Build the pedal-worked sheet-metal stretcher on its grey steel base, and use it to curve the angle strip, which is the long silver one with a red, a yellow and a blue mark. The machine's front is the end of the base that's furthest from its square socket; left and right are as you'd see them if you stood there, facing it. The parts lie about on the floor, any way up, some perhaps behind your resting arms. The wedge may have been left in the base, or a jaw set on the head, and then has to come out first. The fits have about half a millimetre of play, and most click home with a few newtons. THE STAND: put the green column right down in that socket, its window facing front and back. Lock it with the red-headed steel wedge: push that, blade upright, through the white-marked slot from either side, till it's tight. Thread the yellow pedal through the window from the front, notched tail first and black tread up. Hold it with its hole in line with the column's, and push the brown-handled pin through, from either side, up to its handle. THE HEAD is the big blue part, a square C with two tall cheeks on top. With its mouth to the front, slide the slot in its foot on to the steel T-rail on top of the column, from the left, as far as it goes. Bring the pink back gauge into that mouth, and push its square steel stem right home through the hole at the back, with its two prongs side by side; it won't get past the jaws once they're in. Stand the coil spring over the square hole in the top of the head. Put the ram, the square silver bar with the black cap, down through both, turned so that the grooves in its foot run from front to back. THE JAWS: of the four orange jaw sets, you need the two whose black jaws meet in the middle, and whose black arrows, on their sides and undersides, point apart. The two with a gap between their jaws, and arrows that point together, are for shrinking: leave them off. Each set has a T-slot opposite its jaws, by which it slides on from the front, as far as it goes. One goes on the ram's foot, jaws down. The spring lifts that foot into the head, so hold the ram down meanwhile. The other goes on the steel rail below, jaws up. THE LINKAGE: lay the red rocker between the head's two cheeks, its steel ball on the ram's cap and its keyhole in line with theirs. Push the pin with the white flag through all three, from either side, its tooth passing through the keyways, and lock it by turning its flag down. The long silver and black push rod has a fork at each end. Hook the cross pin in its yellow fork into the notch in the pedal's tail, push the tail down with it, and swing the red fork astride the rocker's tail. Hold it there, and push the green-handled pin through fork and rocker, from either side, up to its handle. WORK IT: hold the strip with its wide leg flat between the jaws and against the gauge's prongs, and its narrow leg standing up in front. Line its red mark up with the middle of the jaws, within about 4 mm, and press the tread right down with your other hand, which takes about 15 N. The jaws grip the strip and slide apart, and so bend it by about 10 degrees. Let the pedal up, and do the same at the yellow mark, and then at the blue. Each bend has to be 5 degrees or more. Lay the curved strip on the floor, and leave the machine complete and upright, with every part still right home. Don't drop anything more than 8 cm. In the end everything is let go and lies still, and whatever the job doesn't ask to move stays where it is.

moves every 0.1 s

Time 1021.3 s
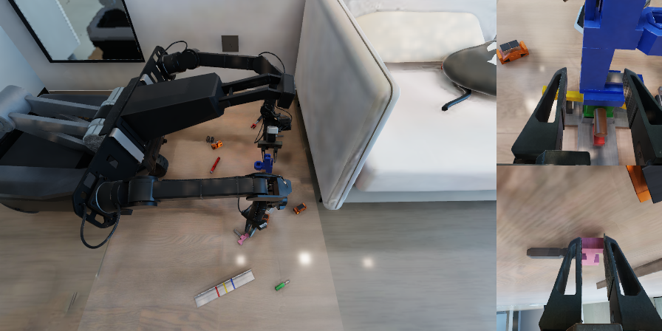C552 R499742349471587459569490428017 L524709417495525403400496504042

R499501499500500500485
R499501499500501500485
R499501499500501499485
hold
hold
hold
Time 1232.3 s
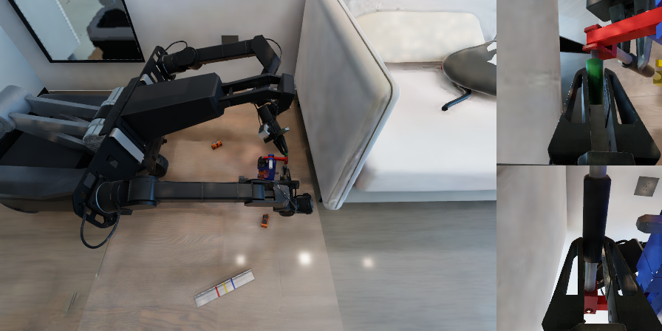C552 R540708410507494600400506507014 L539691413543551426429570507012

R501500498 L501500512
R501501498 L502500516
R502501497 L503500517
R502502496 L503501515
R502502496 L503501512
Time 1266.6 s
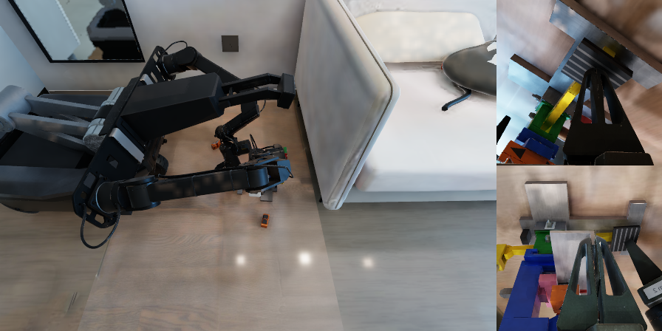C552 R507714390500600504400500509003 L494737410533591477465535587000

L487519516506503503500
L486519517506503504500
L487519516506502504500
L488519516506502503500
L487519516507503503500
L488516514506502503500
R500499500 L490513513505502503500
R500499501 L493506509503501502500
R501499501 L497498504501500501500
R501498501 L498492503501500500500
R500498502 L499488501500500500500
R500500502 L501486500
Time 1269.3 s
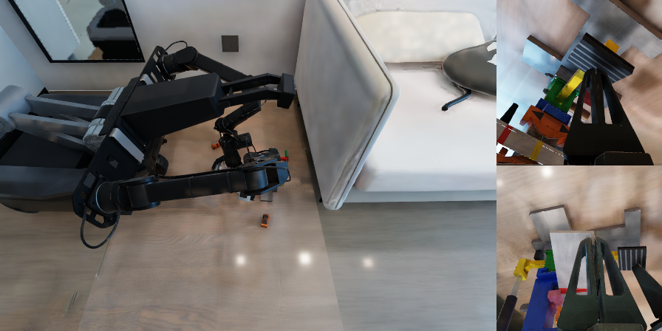C552 R503713384501600503405500530003 L494727410533592477464535587000

R499502502
R499502502
R499502502
R499502502
R499502501
R499502501
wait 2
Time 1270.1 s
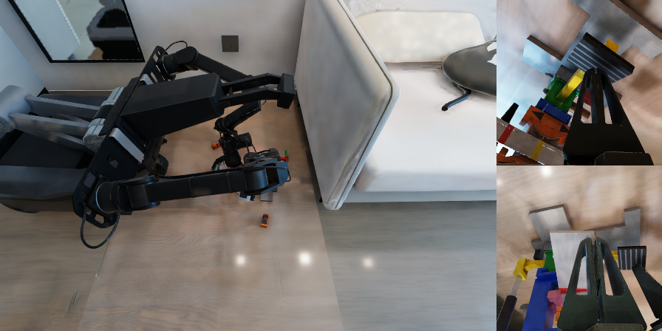C552 R503713384501600503405500531003 L494727410533592477464535587000

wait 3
R501501500501498500499
R502501500502496499499
R502500500502495499499
R501500500502495500498
R501500500501496500498
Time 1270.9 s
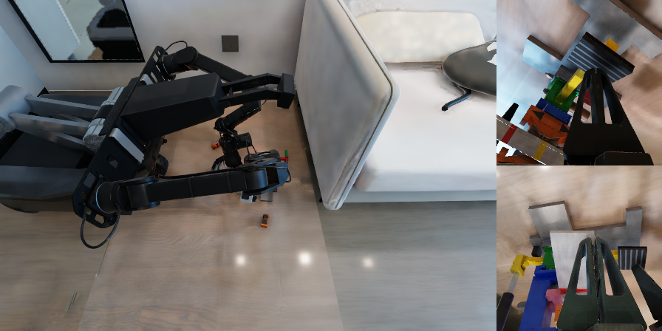C552 R504714384502600506403501526003 L494727410533592477464535587000

R501499499
hold
hold
hold
hold
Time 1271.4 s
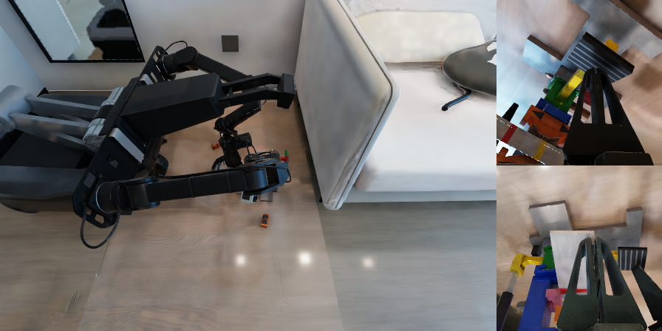C552 R504714384502600506403501525003 L494727410533592477464535587000

hold
hold
hold
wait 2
R499499500500501500498 L500503500
R498499501500502500498 L500506500
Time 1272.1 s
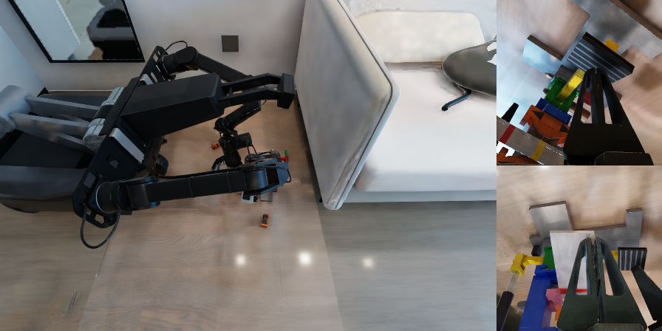C552 R504713384502600506403501525003 L494727410533592477464535587000

R497500500500503500498 L499510501
R498500500499504500498 L499513501
R499500500499503500498 L497516503
L497516502
R499500500 L495517505502500501500
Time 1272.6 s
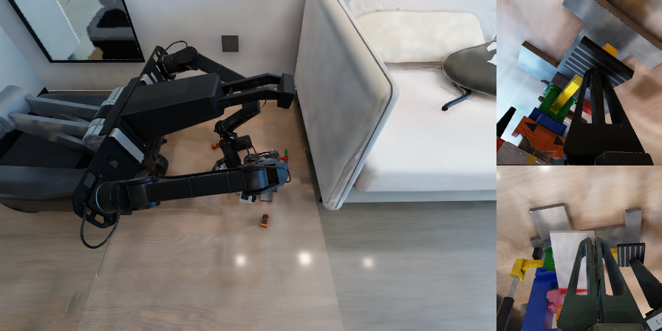C552 R504714384502600505404500527003 L494731410533591476465535587000

R498501499500502500499 L493518507503501501500
R498501499 L493517507503502502500
R498501499500502499498 L493516506503501502500
R498501499 L492518508503501502500
R498501498500502500498 L491520509504502502500
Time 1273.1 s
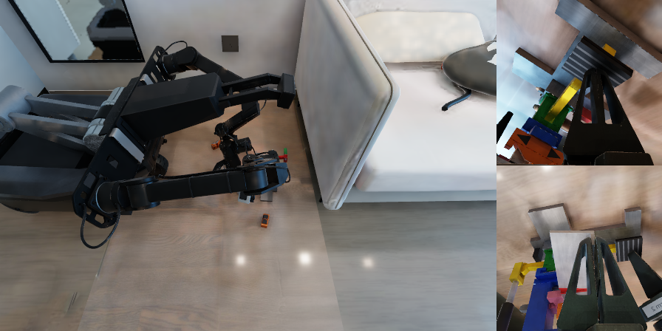C552 R503714384503600506404501530003 L494734410533591476465535587000

L489523512505502503500
L488525515506502503500
L487524516506503504500
L486523516506502504500
L487521516506502503500
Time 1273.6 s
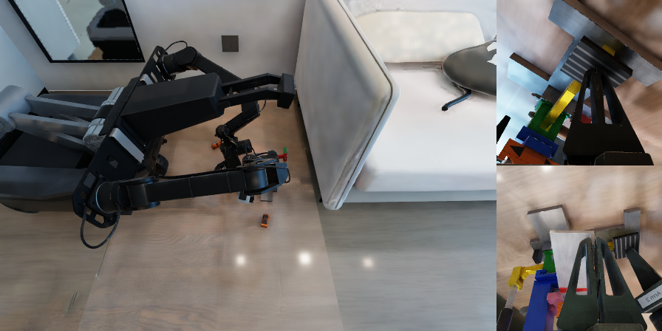C552 R503714383502600506405500530003 L495737410533592477465535587000

L487519515506502503500
L487519515506502503500
L487518515506502503500
L487518515506502503500
L487518515506502503500
L487518515506502503500
L487518515506502503500
L487520515506502503500
L487521515506502503500
L487521515506502503500
L486521515506502504500
L486521515506502504500
L486521515506503504500
L486521515506503504500
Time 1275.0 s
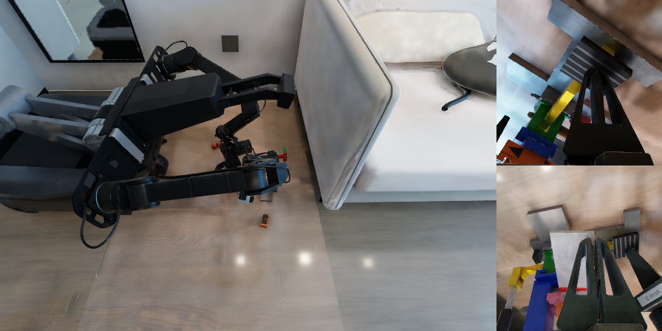C552 R503714383502600506405500530003 L495737410533592477465534587000

L486521515506503504500
L486521515506503503500
L486521515506502503500
R500499501 L487517513505502503500
L489514511504501503500
R500499501 L492506507502501502500
R501499501 L496498503501500500500
R500498501 L498492502500500500500
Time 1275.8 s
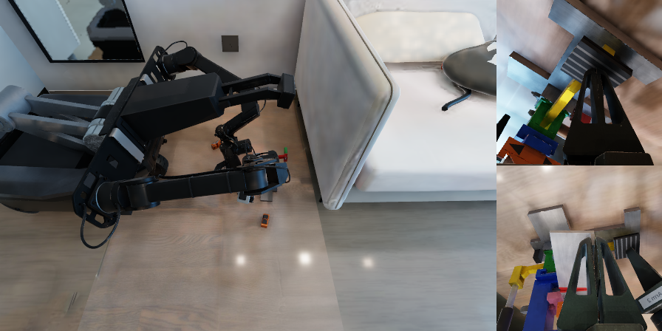C552 R503714383502600505405501531003 L494736410533592477465535587000

R500498502 L499488500499500500500
R499500502 L499487499
R499501503 L501487499499499500500
R497501503500502500498 L500488500
R495501504500504500498 L501487500
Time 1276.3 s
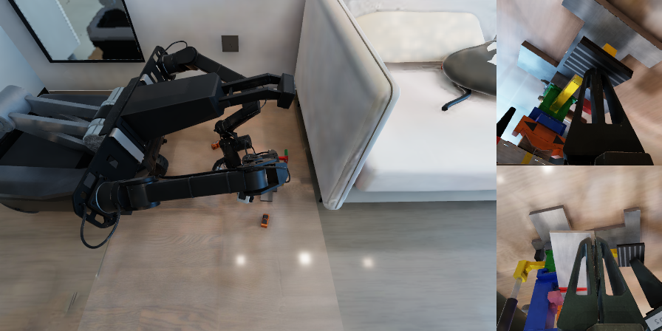C552 R502713383502600505405501532003 L494730410533591476465535587000

R491501505500509500498 L500489500
R487501505500512500499 L501491500
R487501502500510500499 L500495500
R489501499500508500499 L500497500
R492501493500504501499
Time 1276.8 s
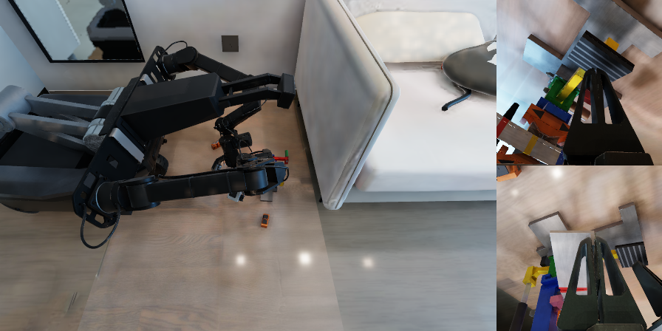C552 R498713384504600504412501548003 L494727410533592476465535587000

R496501487
R498501487
R499502488
R500502494
R501502497
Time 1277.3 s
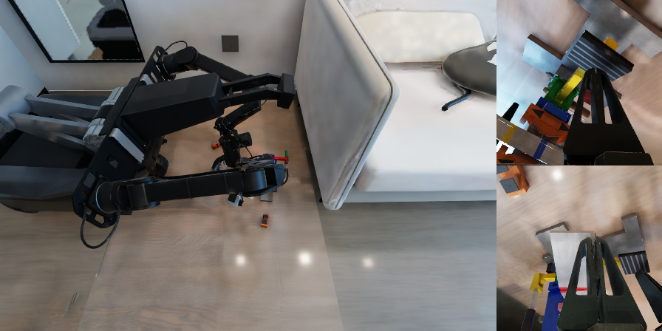C552 R498713379503600505412501548003 L494727410533591476465535587000

hold
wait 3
L500504500
R500501499501500499499 L500507499
R500501498 L499511500
R499501498501500499499 L498514501
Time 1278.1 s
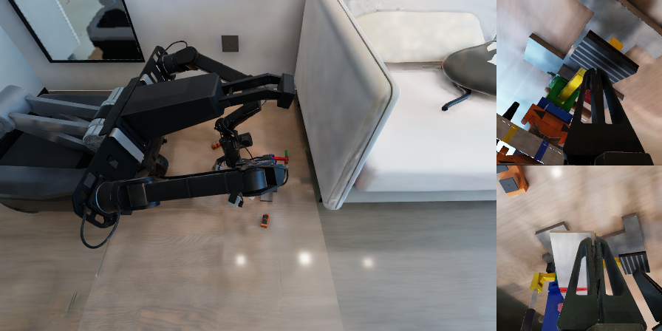C552 R498713379504600506412500548003 L495728410533591476464536586000

L496517503
L496517503502500500500
R499500499 L494517505503501501500
R498500499500501499499 L492518507504502502500
R498501499 L493518507503502502500
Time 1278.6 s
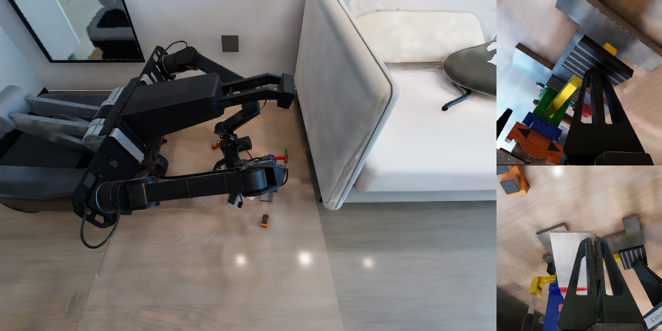C552 R498714378505600506412501548003 L494733411533592477464535587000

R498501499501502500499 L492517506503502502500
R497501499 L492519507503502502500
R498501499 L491521509504502502500
L489524512505502503500
L487526515506502504500
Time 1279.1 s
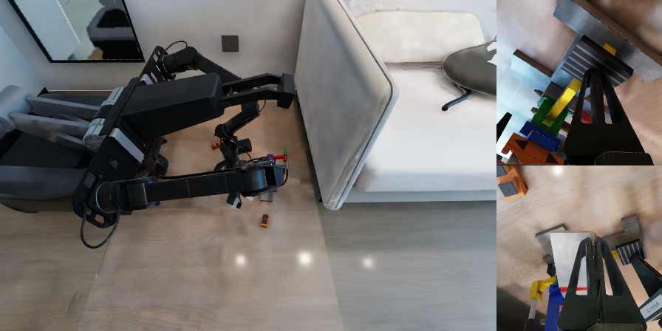C552 R497714378505600507413501549003 L495736410533591477465535587000

L487525516506503504500
L486524516506503504500
L487522516506502503500
L486520515506502503500
L485520516506503503500
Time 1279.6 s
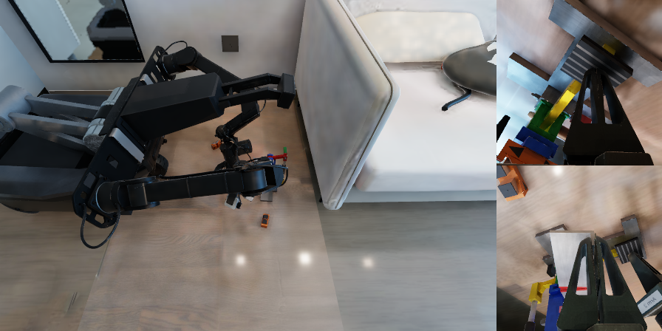C552 R497714378505600507413501549003 L495737410533591477465535587000

L486520516506503503500
L487520515506502503500
L487520515506502503500
L486520516506502504500
L485520516506502504500
R500499500 L487517514505502503500
R500499501 L489514512505502502500
R500498501 L493506507503501501500
R499498501 L496498503501500501500
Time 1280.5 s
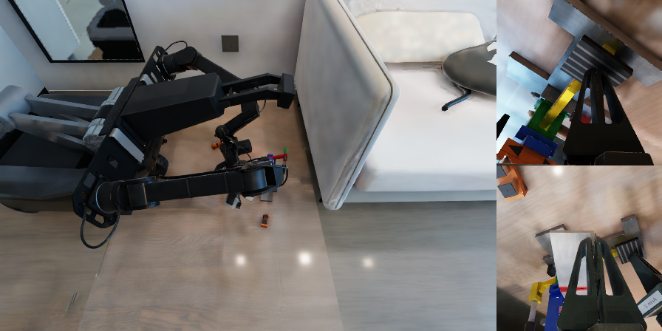C552 R497714378505600507413501550003 L495737410534591477464535587000

R500498501 L497492501500500500500
R500498501 L499488499
R499499501 L500487499499500500500
L500488500
L500488500
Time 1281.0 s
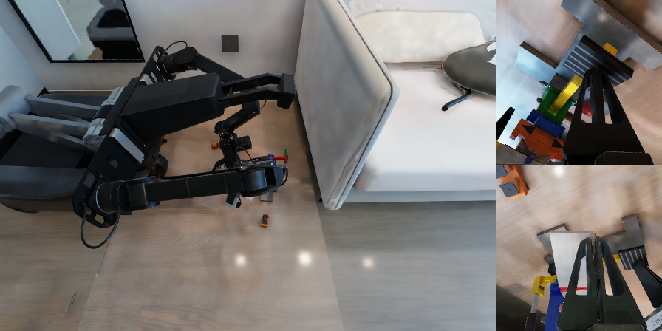C552 R497713378505600506413501550003 L494731410533591476464535586000

L500488501
L500489500
L500492500
L500495500
L500498500
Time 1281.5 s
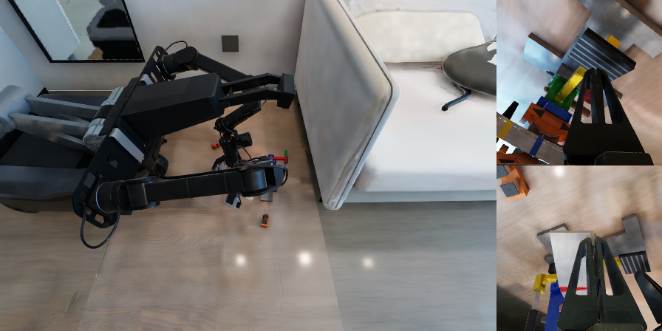C552 R497713378505600506413501550003 L495727410533591476464535586000

hold
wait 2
L499494504501500501540
L499488508501500502540
L499483525503500505540
L498483543505499509520
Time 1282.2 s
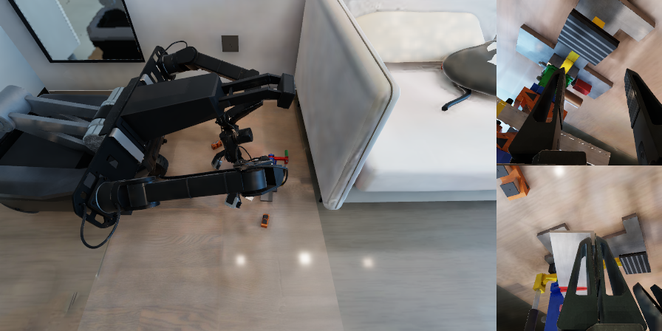C552 R497713378505600506413501550003 L494722416529594479462531587047

L504484557507500510507
L512486564508500510500
R496499500 L522489566508500508500
R492499500 L529490564506500507500
R486500500501498500498 L528486564505499506500
